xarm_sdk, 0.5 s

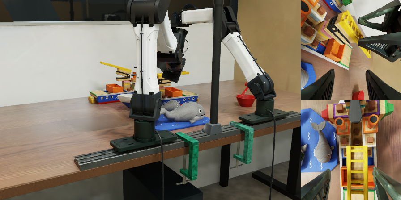R 420 -76 171, -6 44 -89, 100 -4 -9, 58. L 324 -55 166, 77 -48 -42, 14 -51 85, 45. Camera -784 651 379, 86 -46 -24, -47 -88 0
right.set_servo_cartesian([420.3, -76.5, 170.6, -174.5, -26.0, 85.3])
right.set_gripper_position(513)
left.set_servo_cartesian([324.1, -55.1, 166.4, 116.4, -19.1, 48.8])
left.set_gripper_position(397)

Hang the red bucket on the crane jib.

right.set_servo_cartesian([435.1, -145.7, 199.8, -174.9, -25.9, 75.0])
right.set_gripper_position(515)
left.set_servo_cartesian([324.3, -54.8, 166.5, 116.3, -19.1, 48.9])
left.set_gripper_position(400)
